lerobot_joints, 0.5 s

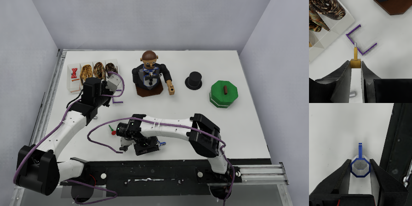R joints 72 116 91 -74 5 -28, 126 -18 63, 3 -18 -98, -98 -18 1, 36. L joints -17 70 45 -8 3 18, 349 201 152, 79 -30 -54, -48 -84 -24, 16. Camera -170 17 962, 50 -3 -87, -2 -100 3
{"right_j1.pos": 71.9, "right_j2.pos": 116.2, "right_j3.pos": 90.9, "right_j4.pos": -73.7, "right_j5.pos": 4.9, "right_j6.pos": -28.3, "right_grip.pos": 39, "left_j1.pos": -17.3, "left_j2.pos": 69.5, "left_j3.pos": 45.4, "left_j4.pos": -8.2, "left_j5.pos": 3.1, "left_j6.pos": 18.0, "left_grip.pos": 17}

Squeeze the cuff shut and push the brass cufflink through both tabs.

{"right_j1.pos": 70.1, "right_j2.pos": 115.3, "right_j3.pos": 91.7, "right_j4.pos": -74.0, "right_j5.pos": 3.0, "right_j6.pos": -27.0, "right_grip.pos": 0, "left_j1.pos": -17.3, "left_j2.pos": 69.5, "left_j3.pos": 45.4, "left_j4.pos": -8.2, "left_j5.pos": 3.1, "left_j6.pos": 18.0, "left_grip.pos": 0}
